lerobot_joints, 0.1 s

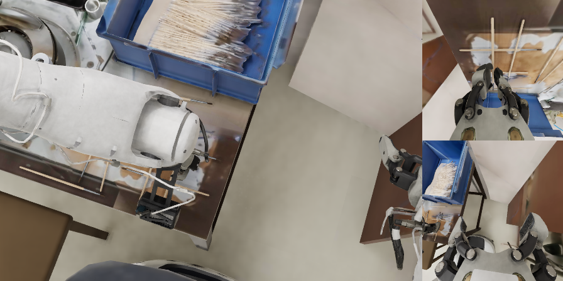R joints -67 -41 80 -135 -49 32 76, 452 -238 284, 79 13 -60, 16 -99 -2, 120. L joints -16 -68 43 -99 112 -43 16, 355 115 42, 0 -3 -100, -1 100 -3, 3. Camera 196 -7 996, 22 8 -97, 32 -95 0
{"right_j1.pos": -67.0, "right_j2.pos": -40.7, "right_j3.pos": 79.6, "right_j4.pos": -135.1, "right_j5.pos": -48.6, "right_j6.pos": 31.9, "right_j7.pos": 76.2, "right_grip.pos": 100, "left_j1.pos": -15.6, "left_j2.pos": -67.9, "left_j3.pos": 42.5, "left_j4.pos": -99.0, "left_j5.pos": 112.4, "left_j6.pos": -43.2, "left_j7.pos": 16.3, "left_grip.pos": 3}

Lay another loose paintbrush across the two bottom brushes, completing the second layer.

{"right_j1.pos": -67.0, "right_j2.pos": -40.7, "right_j3.pos": 79.6, "right_j4.pos": -135.1, "right_j5.pos": -48.6, "right_j6.pos": 31.9, "right_j7.pos": 76.2, "right_grip.pos": 100, "left_j1.pos": -15.5, "left_j2.pos": -70.7, "left_j3.pos": 42.9, "left_j4.pos": -97.8, "left_j5.pos": 108.4, "left_j6.pos": -42.5, "left_j7.pos": 13.9, "left_grip.pos": 0}
